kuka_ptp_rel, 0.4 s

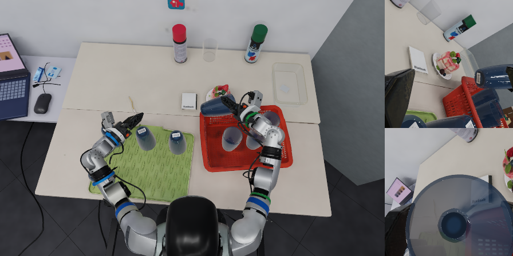R joints -76 -39 0 52 87 62 -8, 468 -121 221, 75 57 -34, 12 -61 -78, 76. L joints -51 41 32 30 -59 75 -23, 411 216 200, 80 -59 -11, -27 -52 81, 81. Camera 20 8 1015, 39 0 -92, 2 -100 0

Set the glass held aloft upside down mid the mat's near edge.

R: PTP_REL {A1 3.30, A2 5.80, A3 -4.01, A4 0.51, A5 4.26, A6 -4.32, A7 1.27}
R: GRIP(59.9)
L: PTP_REL {A1 -5.64, A2 -10.83, A3 6.59, A4 3.08, A5 -3.88, A6 -0.42, A7 11.96}
L: GRIP(81.6)
